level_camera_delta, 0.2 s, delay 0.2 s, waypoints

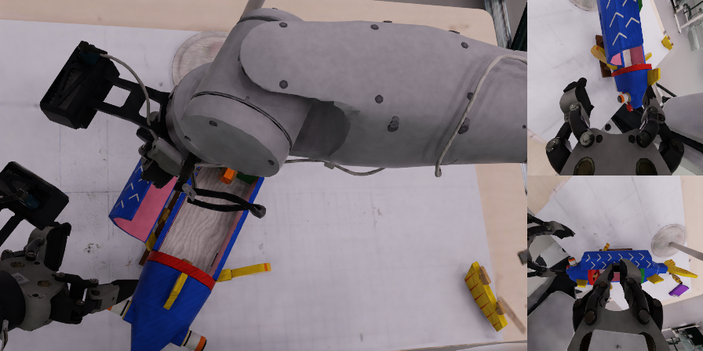R 56 627 205, -21 97 11, 40 -2 92, 10. L 7 697 95, 71 59 39, 70 -52 -49, 90. Camera 852, 26 92 28, 96 -27 0

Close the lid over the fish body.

R524494490500500500497 L500500500500500500501
